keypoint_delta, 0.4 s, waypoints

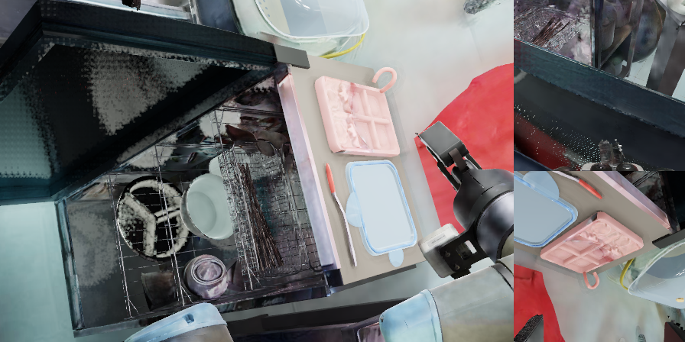R 577 282 272, 41 55 72, -86 -2 51, 88. L 247 529 498, 50 71 -50, -70 -1 -72, 1. Camera 1222, 62 68 39, 74 -67 0

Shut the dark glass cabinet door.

L510500459507500506500500501
